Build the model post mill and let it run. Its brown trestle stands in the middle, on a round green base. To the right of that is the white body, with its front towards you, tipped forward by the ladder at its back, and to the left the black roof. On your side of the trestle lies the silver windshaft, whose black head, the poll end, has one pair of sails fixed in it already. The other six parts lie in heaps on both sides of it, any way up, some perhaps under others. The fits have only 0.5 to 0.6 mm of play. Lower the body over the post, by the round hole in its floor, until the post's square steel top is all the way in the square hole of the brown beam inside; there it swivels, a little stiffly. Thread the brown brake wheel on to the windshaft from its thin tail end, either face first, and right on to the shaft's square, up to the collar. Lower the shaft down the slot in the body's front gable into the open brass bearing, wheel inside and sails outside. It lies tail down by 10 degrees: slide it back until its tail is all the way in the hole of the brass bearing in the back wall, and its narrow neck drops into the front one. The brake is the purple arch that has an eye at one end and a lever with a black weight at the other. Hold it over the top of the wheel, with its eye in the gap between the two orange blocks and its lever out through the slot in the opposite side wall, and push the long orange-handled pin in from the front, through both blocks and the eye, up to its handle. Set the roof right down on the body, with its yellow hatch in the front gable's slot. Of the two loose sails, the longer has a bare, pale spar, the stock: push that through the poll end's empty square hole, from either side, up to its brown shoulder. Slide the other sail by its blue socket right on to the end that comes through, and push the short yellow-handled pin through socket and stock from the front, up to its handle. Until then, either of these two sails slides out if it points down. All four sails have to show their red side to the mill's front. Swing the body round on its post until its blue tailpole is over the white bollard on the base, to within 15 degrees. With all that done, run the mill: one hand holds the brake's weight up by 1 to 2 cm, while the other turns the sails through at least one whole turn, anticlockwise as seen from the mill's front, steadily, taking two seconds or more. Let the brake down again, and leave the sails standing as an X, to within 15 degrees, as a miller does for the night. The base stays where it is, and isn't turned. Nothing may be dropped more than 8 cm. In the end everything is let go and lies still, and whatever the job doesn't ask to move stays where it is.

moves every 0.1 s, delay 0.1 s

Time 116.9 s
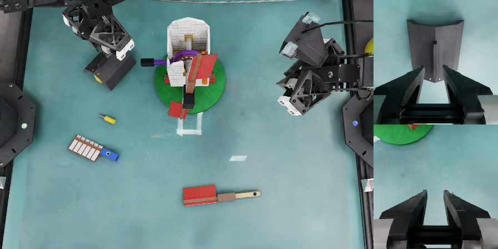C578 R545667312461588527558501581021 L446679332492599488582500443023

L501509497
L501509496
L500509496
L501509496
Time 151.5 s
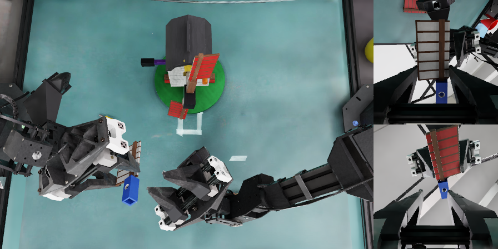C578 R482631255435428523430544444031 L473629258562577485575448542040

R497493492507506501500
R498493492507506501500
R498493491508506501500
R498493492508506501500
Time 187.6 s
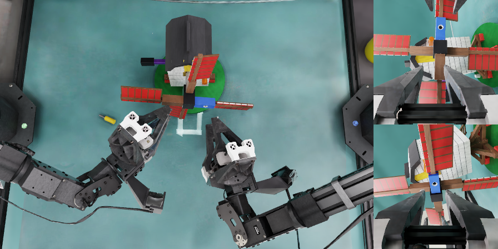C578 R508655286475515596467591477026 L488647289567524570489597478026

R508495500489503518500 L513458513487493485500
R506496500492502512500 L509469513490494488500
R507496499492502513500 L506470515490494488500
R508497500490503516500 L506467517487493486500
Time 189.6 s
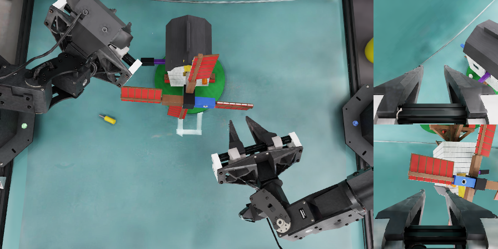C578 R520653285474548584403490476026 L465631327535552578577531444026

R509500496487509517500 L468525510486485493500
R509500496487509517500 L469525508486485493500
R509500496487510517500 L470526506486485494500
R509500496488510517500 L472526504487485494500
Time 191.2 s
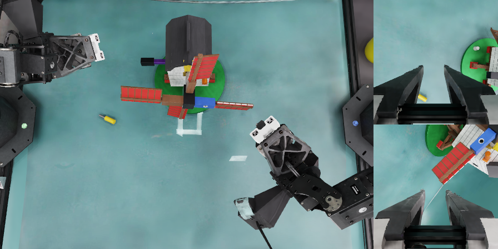C578 R531653281470571564445432549026 L443655319518587546595472517026

R508502494486513513500 L500525482486484497500
R507502494486513513500 L501526482486484498500
R508502494487514513500 L501527481486484500500
R508502494487514512500 L501527481486483500500
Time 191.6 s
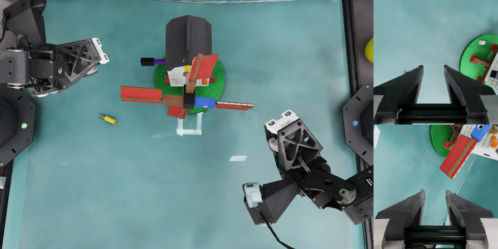C578 R534653280469576558466435568026 L444661313515593534587472541026

R508502494486514512500 L502526481487483501500
R507502493486514512500 L503527481487483501500
R507502493486514512500 L503527480487482502500
R507502492486515511500 L504526480487482503500
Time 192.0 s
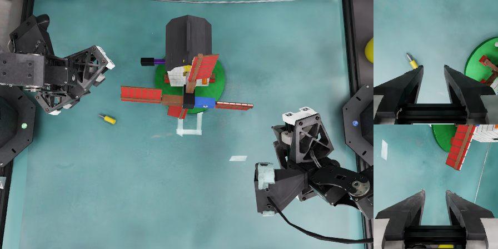C578 R536652279467579552486442580026 L445668307510597523576478561026

R508502493486515511500 L504527480488482504500
R508502493486515510500 L506526480489481504500
R507502492486515510500 L507525481490482504500
R507502493487514509500 L506523482491485504500
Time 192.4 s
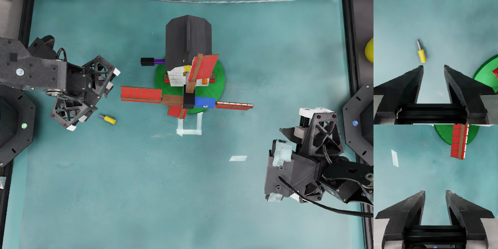C578 R539652277466583544512457590026 L447677300501600509557491582026

R505503494491509506500 L504516487494491503500
R505502494491510506500 L503514489496492502500
R505503493489511507500 L502513490496492503500
R504503494491509506500 L501511492497495502500
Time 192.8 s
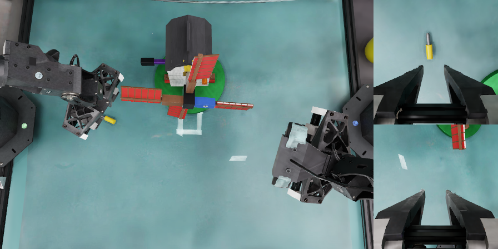C578 R541652275465585539528470591026 L448681296498600503547498588026

R504502494490510506500 L500507495498498501500
R505502493488513507500 L500505496
R504503494491509505500 L499504497
R504503494491509505500 L499504497
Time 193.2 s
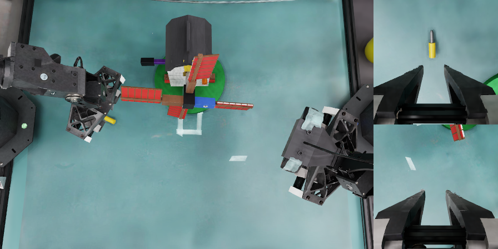C578 R543652274463586534541483589026 L449682296498600502545499589026

R505503493489512506500 L499504498
R504502494492509504500 L499503498
R504503495492508504500 L499502499
R504503494491509504500 L498502499
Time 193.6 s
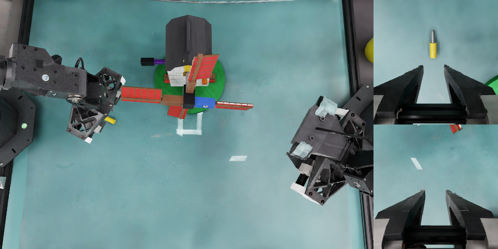C578 R544652273462587530553494585026 L449683295498600502545500589026

R503503495494507503500
R501503496497503501500
R500504497
R500504498
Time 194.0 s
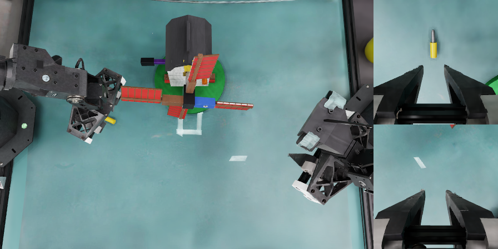C578 R545652272461588527558500582026 L449683295498600502545500589026

R500504498
R499503498
R499502498
R499502499
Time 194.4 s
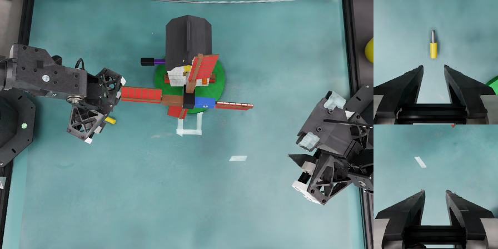C578 R545652272461588527558500582026 L449683295498600502545500589026

hold
hold
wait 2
L500507501
L499514500500500501500
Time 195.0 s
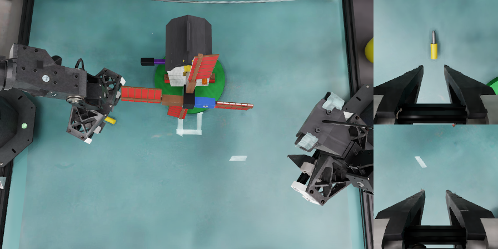C578 R545652272461588527558500582026 L448684295497600502545500589026

L499518500
L499518500
L500516500
L500512500501499500500
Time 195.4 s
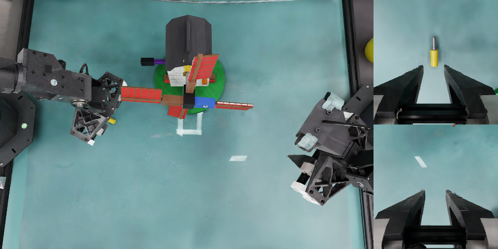C578 R545652272461588527558500582026 L448690295496600502545500589026

L500510500501499500496
L500509500
L500509501
L500508500
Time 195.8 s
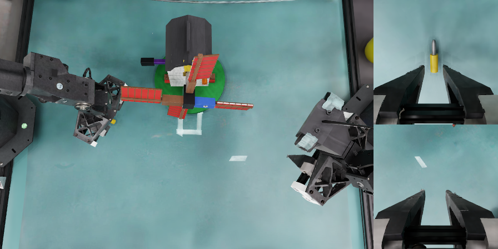C578 R545652272461588527558500582026 L448693295496600502544500590023

L499508500
L500506500
L500504500
hold
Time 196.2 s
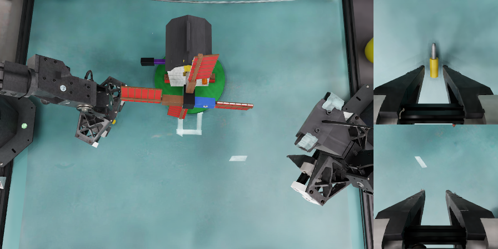C578 R545652272461588527558500582026 L448695295496600502544500590023

hold
hold
hold
L500500500500501501477
L499500500500501501477
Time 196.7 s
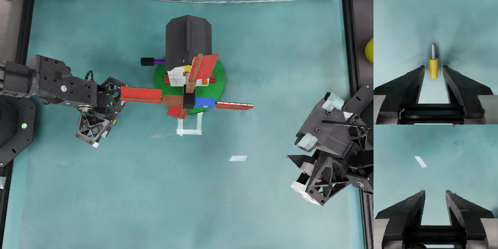C578 R545652272461588527558500582026 L448696295496600502545500590010

L500499500500500500490
L501499500500500500491
L501499500500500500491
L500499500500500500491
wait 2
L501491501
L501482501
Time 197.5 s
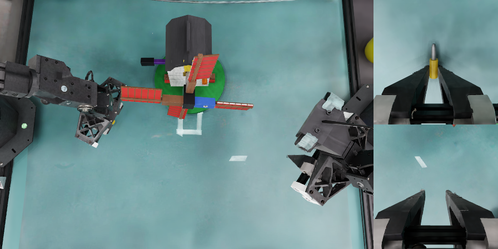C578 R545652272461588527558500582026 L447695295495600502545500590009

L503474501
L505471501
L505480501
L505489501
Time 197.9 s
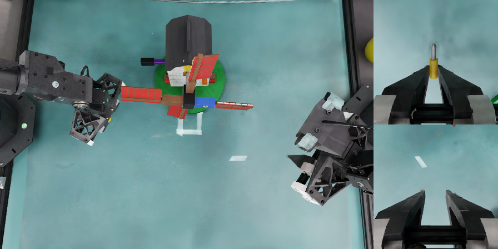C578 R545652272461588527558500582026 L447688295494600502544501590009

L504494501
L505495501
L503497501
L502498500
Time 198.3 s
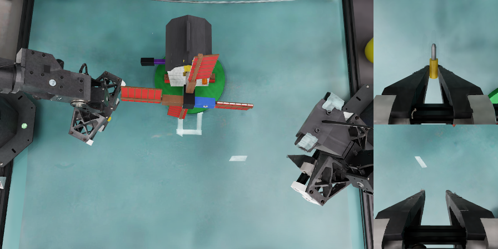C578 R545652272461588527558500582026 L447687295495600503545500589009

hold
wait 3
R498502506504502502500 L498492500500502500491
R495503513507504504500 L497482499500503500491
R492503518510504506500 L493471498499504500491
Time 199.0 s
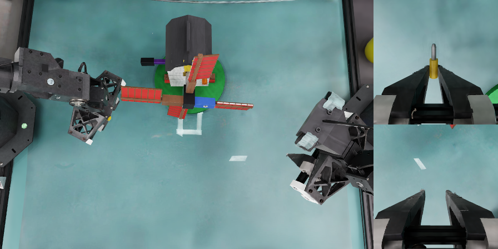C578 R544653274460586531560499580026 L447684295496600503547500589009

R490502521511504508500 L491464498499506499491
R489501521511504509500 L489463497499506500491
R489500519511503509500 L489462497499507500491
R489499519512502509500 L490461497498508499491
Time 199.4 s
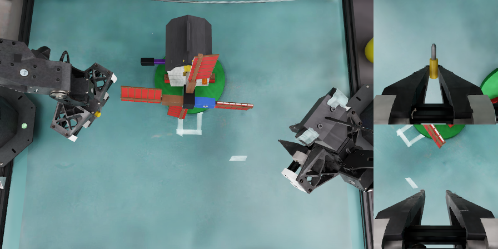C578 R540653281453577544565496576026 L444671294496600502553501585009

R489499518512502510500 L490461497498509499491
R492499512508501507500 L493474498499506500491
R491497511508500508500 L502474499500508498491
R488495513511499511500 L510469499500512496491
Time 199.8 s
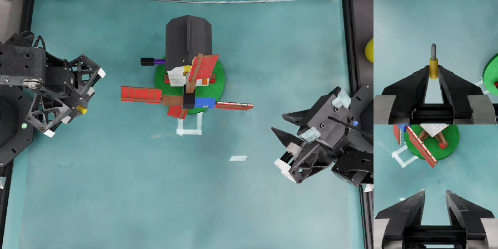C578 R537653286447566553567494574026 L442659293498600500562501578009

R489495511510499511500 L510471498500512496491
R488495508510497511500 L516472498500512495491
R487494507510496513500 L523472498501514493491
R488495505509495511500 L523476497501513494491
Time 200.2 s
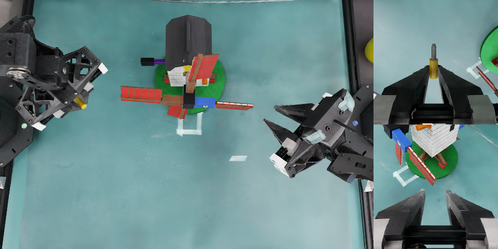C578 R533651289437551559566496575026 L447648293506600500574495567009

R488494503509494511500 L526478496501513495491
R488494500509493512500 L529477495502514495491
R489494498508493511500 L529478495502513495491
R490496495507491510500 L533482493502514496491
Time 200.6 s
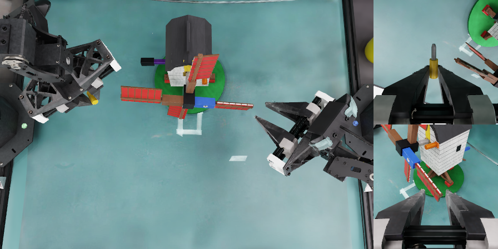C578 R529649290426536557561498579026 L456639292514599500583488554009

R490497492506490510500 L537485493503514496491
R490497490506489510500 L539486492503514496491
R492498490505489508500 L540492492503513498491
R495500490504490506500 L542497492503513499491
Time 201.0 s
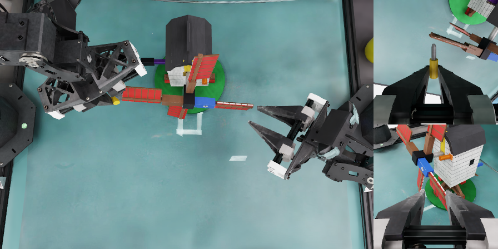C578 R525648287416523549551500586026 L469634290518598500591483539009

R496500490503491505500 L543501491503513499491
R497500494502494504500 L530502492502509499491
R499500497501497502500 L529508492503508500491
L533513491503508501491
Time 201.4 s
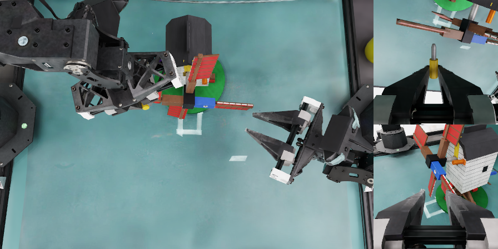C578 R524649284411519542543501590026 L480634288519598501595482527009

L538517490503510502491
L527512492502507501491
L525516492502507502491
L527520492503507502491
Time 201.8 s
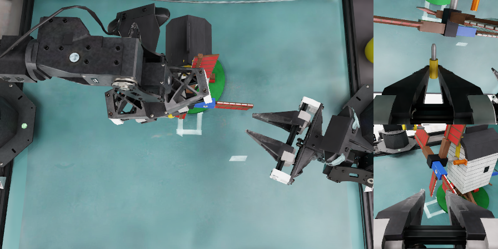C578 R524649284411519542543501590026 L490639286517599501597484518009

L528524490503507503491
L520517492502505502491
L516514494502505501491
L514513495502504501491
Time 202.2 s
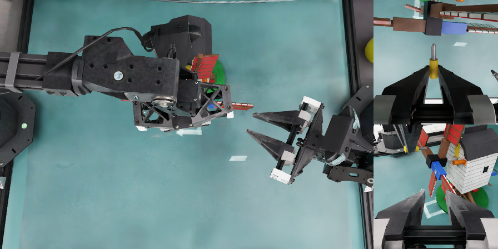C578 R524649284411518543543501590026 L498646283513599502599487511009

L513513495502504501491
L512511494501503500491
L509509495501503500491
L508506496
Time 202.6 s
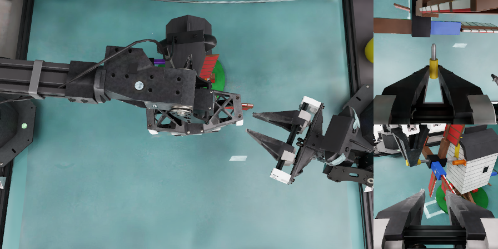C578 R524649284411518543543501590026 L501651282511599503599489508009

L507505497501502500491
L507505496
L506505495501502500491
L506505496501503500491
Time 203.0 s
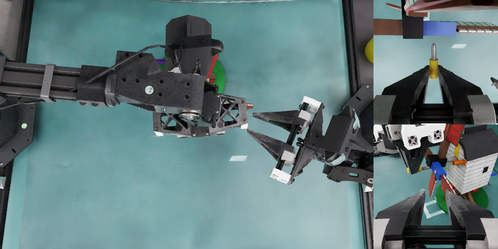C578 R524649284411518543543501590026 L503654282510599503599490506009

L505503497
L503501496
L501501496
L501501497
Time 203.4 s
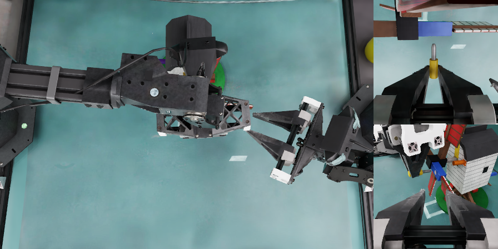C578 R524649284411518543543501590026 L504654282510599504599490505009

L501501496
L501501496
L501501496
L501500496
L500500496
L500500497
L500500497
L500500497
L500499498
L500499497
L500499497
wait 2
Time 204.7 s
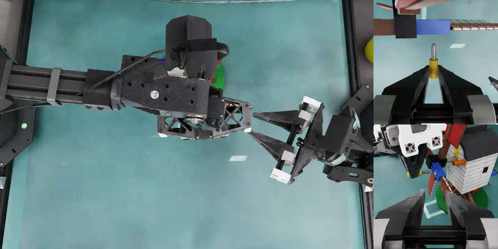C578 R524649284411518543543501590026 L505654281510599504599490504009

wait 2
L500500502
L500501502
L500502505501499500491
L499503508
L500504510502499500491
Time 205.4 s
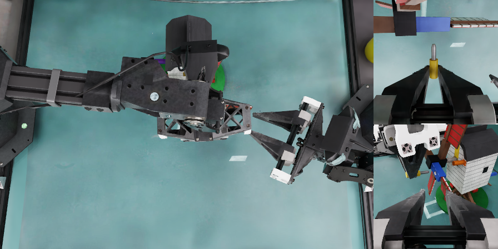C578 R524649284411518543543501590026 L505654281511599504599489503009

L499506512503499500492
L498505512
L498504510
L497503510
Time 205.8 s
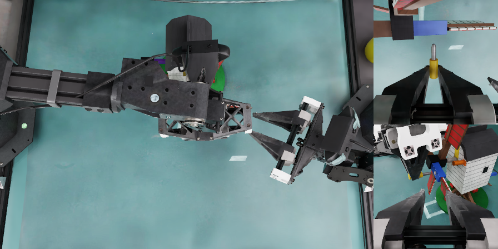C578 R524649284411518543543501590026 L505655282512599506599488502009

L497502509
L496502509
L497502509
L498501508
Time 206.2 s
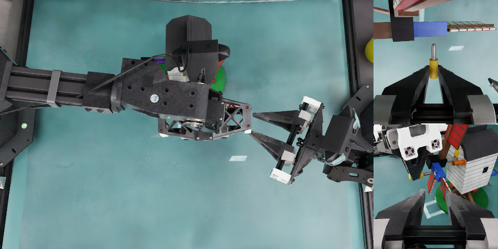C578 R524649284411518543543501590026 L505655282512599507599488502009

L498502507
L498502507
L498502507
L498501507
L499500504
L499499502
L499496499
L501492496500499499491
L502492495500499495491
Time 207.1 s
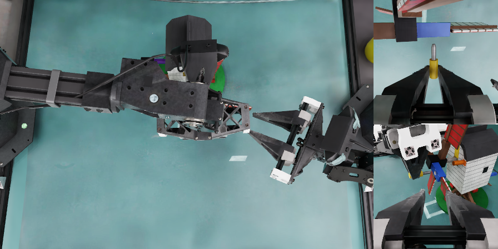C578 R524649284411518543543501590026 L504655282510599507599490503009

L504492495500499491491
L502491495500499486492
L500492496500498482491
L500493496500497479492
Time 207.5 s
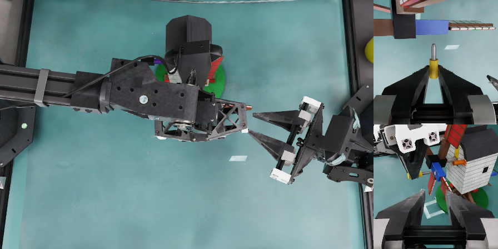C578 R524649284411518543543501590026 L505655281523597506597477506009

L501493499500497479491
L501494502501497478491
L501495504501497478491
L501498504501498480491
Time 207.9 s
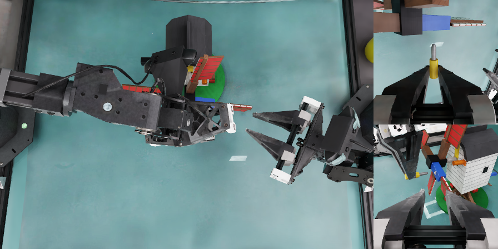C578 R524649284411518543543501590026 L505655281545589508588454511009

L501500503501499483492
L501499502501500490492
L501496502501501494491
L501493502502501497492
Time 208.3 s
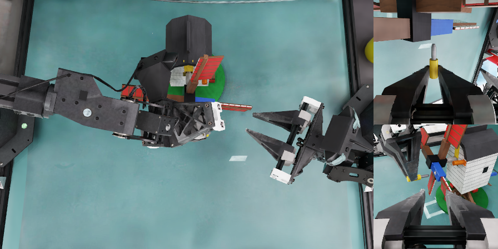C578 R524649284411518543543501590026 L505657281556582508581443512009

L501494502
L501494501
L501494501
L501495501
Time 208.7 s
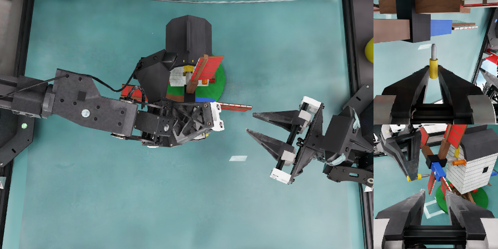C578 R524649284411518543543501590026 L505656281557582509581442511009

L501496500
L501498500
hold
hold
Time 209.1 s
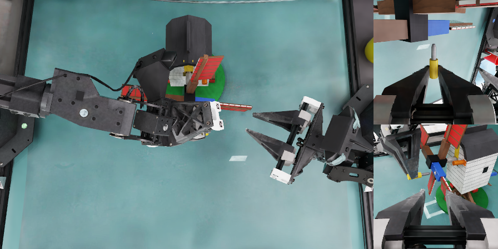C578 R524649284411518543543501590026 L505655281558581509581442511009

L500499503499502502492
L500499505498503504491
L501499509498503505491
L503499512498501504491
L503500510498499503492
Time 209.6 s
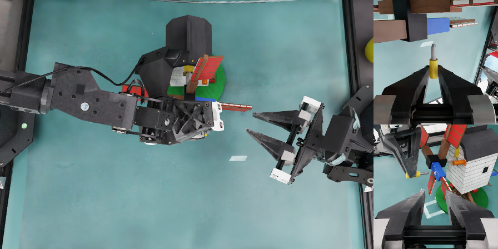C578 R524649284411518543543501590026 L504654282554584505584446508009

L503502507
L503504504
L503505504
L503505504
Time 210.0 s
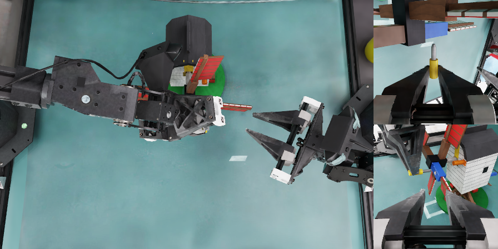C578 R524649284411518543543501590026 L504654282553585505584447509009

L502503505
L502502503
hold
hold
